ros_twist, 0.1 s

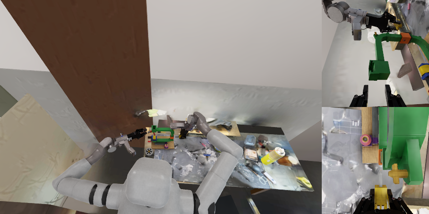R 499 -182 136, -2 24 -97, 100 8 1, 23. L 451 104 251, 52 -85 -10, -14 3 -99, 32. Camera -102 -39 1193, 65 4 -76, 8 -100 2

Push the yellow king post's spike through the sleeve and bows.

right_twist: {linear: {x: 0.018, y: 0.004, z: -0.007}, angular: {x: 0.00, y: 0.00, z: 0.00}}
right_gripper: {position: 0.009}
left_twist: {linear: {x: 0.000, y: 0.000, z: 0.000}, angular: {x: 0.00, y: 0.00, z: 0.00}}
left_gripper: {position: 0.032}
